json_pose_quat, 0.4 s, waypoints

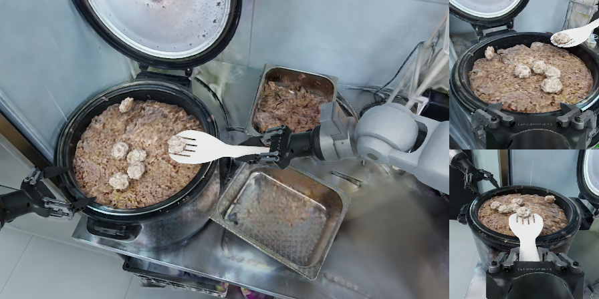R 462 -9 328, 22 81 -54, 97 -26 1, 33. L 418 344 282, 58 -58 -56, -71 -71 0, 102. Camera 95 34 951, 51 -1 -86, -2 -100 0
{"right": {"position": [0.462, -0.009, 0.328], "rotation": [0.289, -0.693, -0.536, -0.385], "gripper": 0.033}, "left": {"position": [0.418, 0.344, 0.282], "rotation": [0.178, 0.816, -0.340, 0.432], "gripper": 0.102}}

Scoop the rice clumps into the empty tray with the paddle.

{"right": {"position": [0.447, -0.061, 0.327], "rotation": [0.292, -0.692, -0.534, -0.388], "gripper": 0.000}, "left": {"position": [0.417, 0.345, 0.279], "rotation": [0.179, 0.819, -0.338, 0.428]}}
